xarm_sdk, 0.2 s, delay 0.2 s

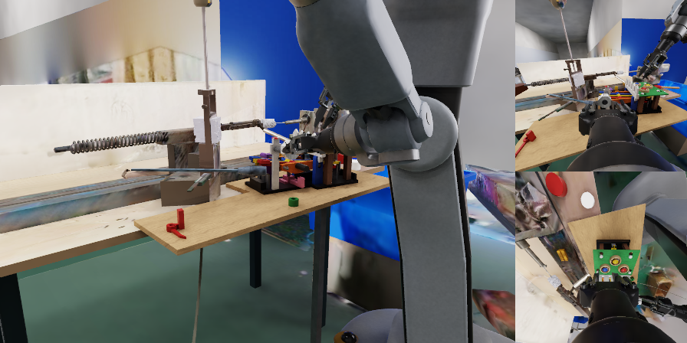R 270 -135 164, 31 41 -86, -82 57 -2, 38. L 244 132 139, 78 -55 -30, -59 -80 -8, 40. Camera -71 926 307, 44 -86 -25, -89 -45 0
right.set_servo_cartesian([270.4, -135.1, 163.7, -178.6, 30.8, -124.3])
right.set_gripper_position(317)
left.set_servo_cartesian([244.2, 132.1, 139.3, -165.9, -71.8, -49.9])
left.set_gripper_position(328)

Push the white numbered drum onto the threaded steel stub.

right.set_servo_cartesian([270.1, -135.2, 163.7, -178.8, 30.8, -124.3])
left.set_servo_cartesian([245.6, 121.6, 130.7, -174.6, -74.0, -40.6])
left.set_gripper_position(0)
